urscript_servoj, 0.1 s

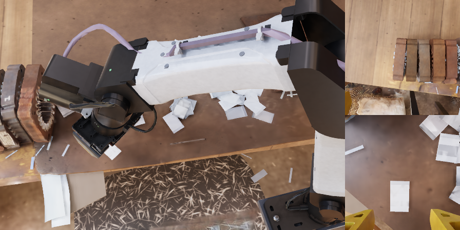R joints 62 106 77 -43 9 25, 214 39 74, 28 19 -94, 58 -81 1, 45. L joints 14 77 98 -83 5 12, 277 361 310, 48 3 -87, 2 -100 -2, 94. Camera -123 1 703, 47 -12 -87, -25 -97 0
servoj([1.0861, 1.8554, 1.3366, -0.7487, 0.1637, 0.4367]) # right
rq_move(134) # right
servoj([0.2401, 1.3372, 1.7063, -1.4430, 0.0939, 0.2049]) # left
rq_move(0) # left

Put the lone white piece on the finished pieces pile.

servoj([1.1071, 1.9170, 1.2876, -0.6588, 0.1746, 0.4641]) # right
rq_move(135) # right
